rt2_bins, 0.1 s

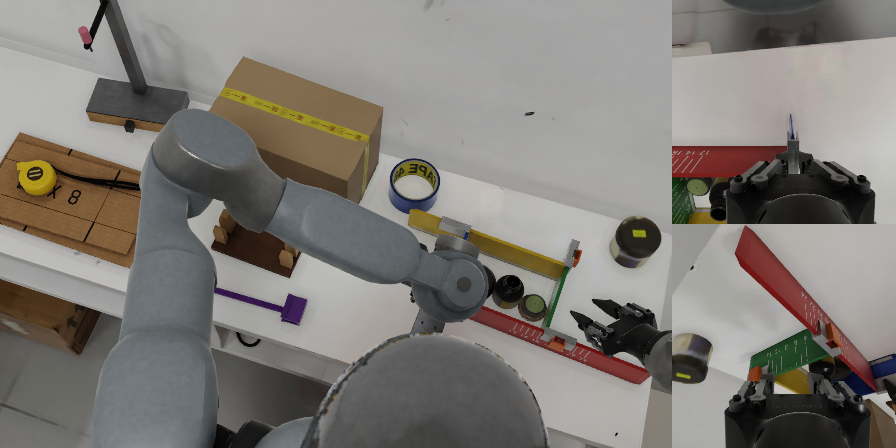R 472 -198 103, 48 51 -71, -74 68 -1, 40. L 416 18 57, 26 -2 -97, 6 100 0, 13. Camera -80 18 1300, 42 15 -90, 34 -94 0

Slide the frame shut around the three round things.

0 133 130 128 128 128 114 155 128 128 128 128 128 128 255
